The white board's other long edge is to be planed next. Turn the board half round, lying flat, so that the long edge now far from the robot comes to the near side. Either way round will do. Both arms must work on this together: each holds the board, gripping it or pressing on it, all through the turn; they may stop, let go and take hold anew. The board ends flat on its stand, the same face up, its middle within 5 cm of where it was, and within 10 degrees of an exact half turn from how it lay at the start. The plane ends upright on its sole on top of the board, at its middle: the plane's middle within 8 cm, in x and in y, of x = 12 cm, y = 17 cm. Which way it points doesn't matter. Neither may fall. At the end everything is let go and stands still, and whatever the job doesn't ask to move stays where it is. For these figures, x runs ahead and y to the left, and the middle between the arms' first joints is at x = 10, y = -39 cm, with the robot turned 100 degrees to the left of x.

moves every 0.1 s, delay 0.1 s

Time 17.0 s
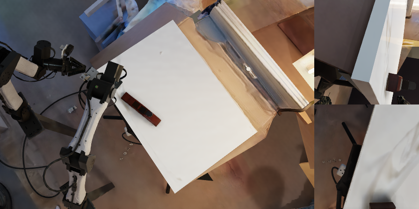C580 R447816320480595526563492577077 L420847348596528495528404500046

R493515494494497508500 L501498496501503497500
R494513495495498507500 L501498496500503498500
R496508497496499505500 L501499496
R497502498 L500499497
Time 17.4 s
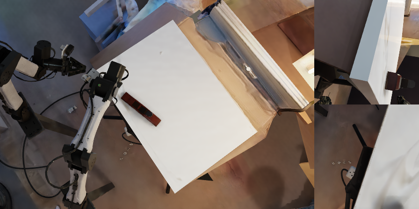C580 R446820318475594521562499578077 L420847348596527494527404500046

R498497499
R499498500
hold
hold
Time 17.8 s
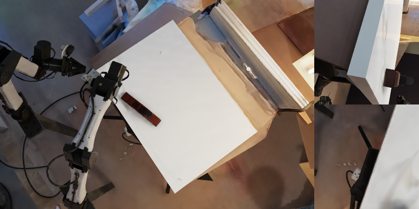C580 R445820318473594520562501579077 L420846347596526492526403499046

hold
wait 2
L505504500
L510507499
L519510499500499500492
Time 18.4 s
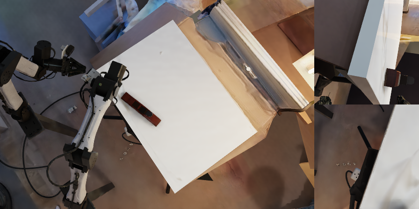C580 R445820318473594520562501579077 L420847347596526492526403499046

L527510500501498500492
L529506505503497500495
L529501510504495499500
L525496515505494498500
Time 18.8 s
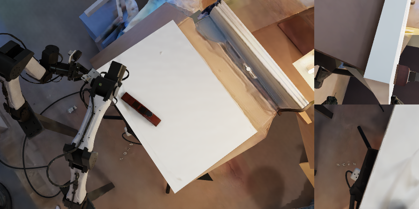C580 R445820318473594520562501579077 L427852342595527487528404502038

L522496515505494498500
L514496514504494499500
L510496513503494499500
L506496512503495499492
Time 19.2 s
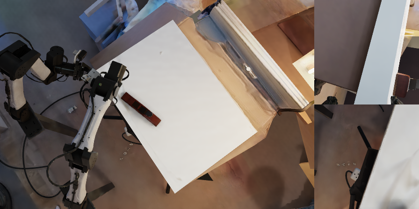C580 R445820318473594520562501579077 L432852343596527488527404501038

L506497511503495499492
L505497509503496499484
L505497509503496499484
L504499508502497500485
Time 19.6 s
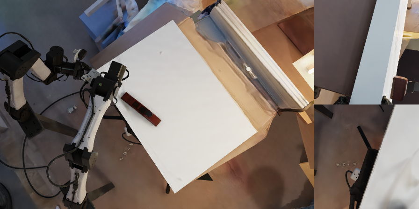C580 R445820318473594520562501579077 L432851344596525489525403499022

L504500507501497501486
L504500507501497501492
L503500507501497501492
L501500507501497501492
